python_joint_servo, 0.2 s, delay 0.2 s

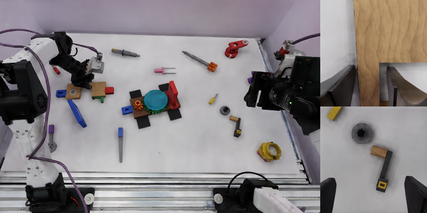R joints -4 61 61 -45 0 1, 285 -321 217, 70 -5 -71, -7 -100 0, 62. L joints 5 136 111 -65 29 90, 459 294 20, 4 -49 -87, -100 -9 0, 30. Camera -2 3 704, 46 -3 -89, 0 -100 3
right.servo_j([-0.061, 1.063, 1.064, -0.786, 0.001, 0.012])
right.gripper.move(0.062)
left.servo_j([0.084, 2.367, 1.936, -1.143, 0.512, 1.570])
left.gripper.move(0.030)

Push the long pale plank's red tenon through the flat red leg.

left.servo_j([0.084, 2.366, 1.938, -1.145, 0.512, 1.570])
left.gripper.move(0.000)
